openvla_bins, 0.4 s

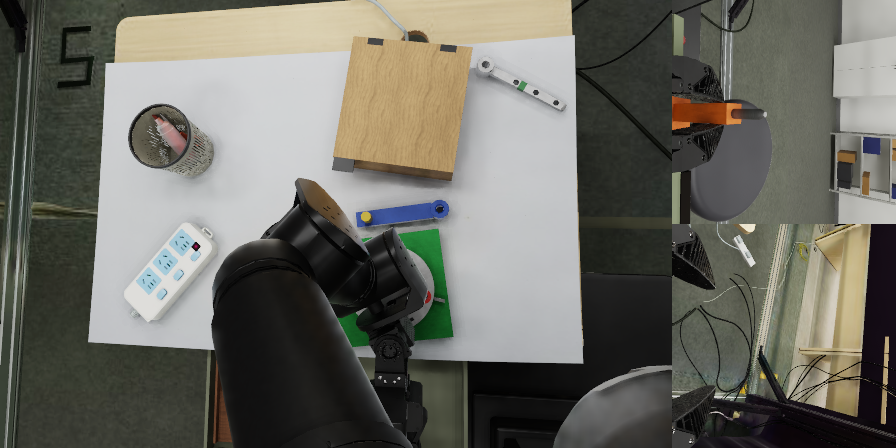R 664 -262 597, -10 -73 68, 96 -26 -13, 92. L 88 388 806, 4 96 27, -99 0 17, 20. Camera 865, -17 -10 -98

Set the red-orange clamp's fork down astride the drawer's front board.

128 128 128 128 128 128 255 128 129 128 129 129 128 111
